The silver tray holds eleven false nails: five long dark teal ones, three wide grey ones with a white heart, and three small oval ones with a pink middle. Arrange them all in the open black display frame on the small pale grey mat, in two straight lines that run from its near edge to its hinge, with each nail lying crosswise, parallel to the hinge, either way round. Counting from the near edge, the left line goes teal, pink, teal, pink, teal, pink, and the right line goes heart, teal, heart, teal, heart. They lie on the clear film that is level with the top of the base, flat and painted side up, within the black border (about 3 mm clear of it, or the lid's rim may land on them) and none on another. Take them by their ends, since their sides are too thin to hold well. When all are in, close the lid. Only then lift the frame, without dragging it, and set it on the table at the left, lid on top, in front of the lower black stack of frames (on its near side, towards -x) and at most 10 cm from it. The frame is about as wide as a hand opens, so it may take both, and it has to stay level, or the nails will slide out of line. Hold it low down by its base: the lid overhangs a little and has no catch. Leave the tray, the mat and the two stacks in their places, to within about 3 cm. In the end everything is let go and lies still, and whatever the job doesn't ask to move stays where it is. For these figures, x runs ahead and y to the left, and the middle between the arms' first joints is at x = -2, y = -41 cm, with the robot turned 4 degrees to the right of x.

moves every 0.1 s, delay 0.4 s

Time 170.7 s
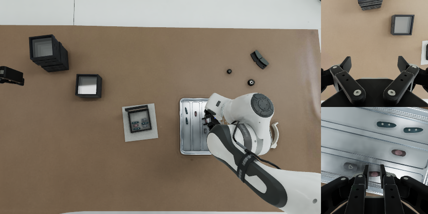C581 R552724272479598495479500598021e594590184 L395649293501600504600499499088e397586171

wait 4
R500497499
R501495498
R499486498499502500490
R496477498
R489472499500506500490
R483469500500509500490
R474472501500513500490
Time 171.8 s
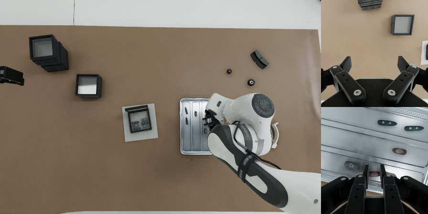C581 R553724272479598495479501598021e594589183 L395649293501600504600499499088e397586171

R467477500500516500490
R460482501500520500490
R455487503500523499490
R451491506500526498490
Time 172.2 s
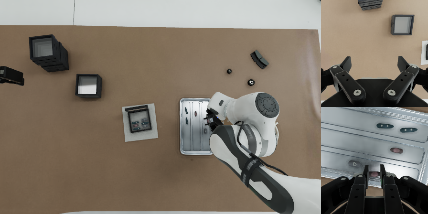C581 R552717271479598496485501599021e594587180 L395649293501600504600499499088e397586171

R448493509501528497490
R446496511501529498490
R445499513501529498490
R444502514501529499490
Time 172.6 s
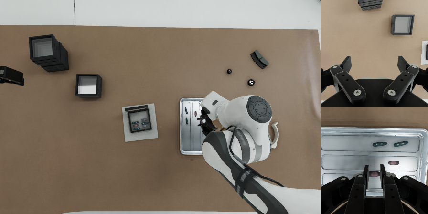C581 R541713270480598499506502600021e592586177 L395649293501600504600499499088e397586171

R444505516500529499490
R443506517500529500490
R444507518500529500490
R444507518501529501490
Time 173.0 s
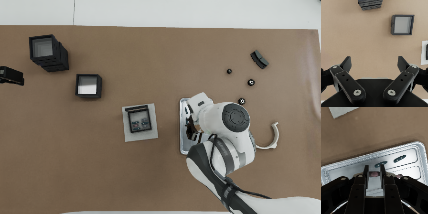C581 R528711269484599505534501594021e588587177 L395649293501600504600499499088e397586171

R444507517501530501490
R444506516502530502490
R443506516503529502490
R443506515503529502490
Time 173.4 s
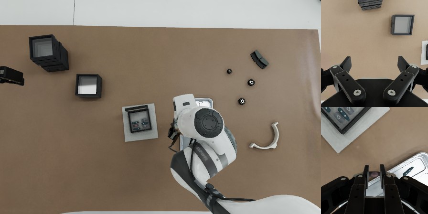C581 R515711270486599509559501581021e584589180 L395649293501600504600499499088e397586171

R443506515503529502490
R445508514503528501490
R449509513503526500490
R461509512502519500490
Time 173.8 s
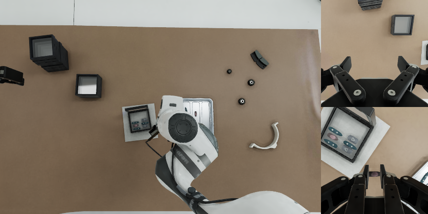C581 R501710271488598514580501560021e578593183 L395649293501600504600499499088e397586171

R465511512502517500490
R469511512502515499490
R473511512502513499490
R473512510502511499490
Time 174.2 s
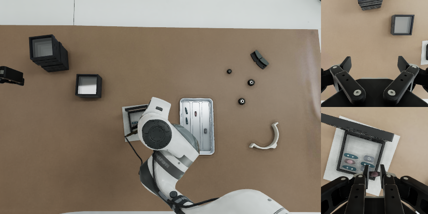C581 R489711272491598518593501538021e572596185 L395649293501600504600499499088e397586171

R475513510502510499490
R477513509502509499490
R480511509502507499490
R482512508502505499490
